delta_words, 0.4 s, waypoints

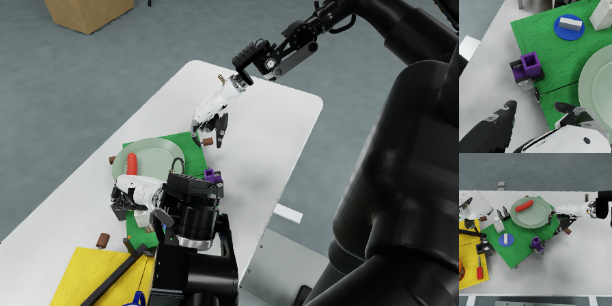R -56 598 526, -4 81 -58, -100 1 10, 41, tips -16 114 201, -17 171 214, -29 117 165, -49 121 160, -70 124 156. L -178 554 299, -27 96 -3, -41 -9 91, 57, tips 19 92 206, 20 178 208, 30 114 157, 51 119 153, 72 124 149. Camera 697, 0 77 64, 100 0 0

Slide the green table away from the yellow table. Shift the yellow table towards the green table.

R left 1 down 32 away 76 tipnear 12 cw 43 tipright 9 open 7t500500500i500500500 L left 17 up 16 near 122 tipaway 14 ccw 25 tipright 19 open 7t500500500i500500500
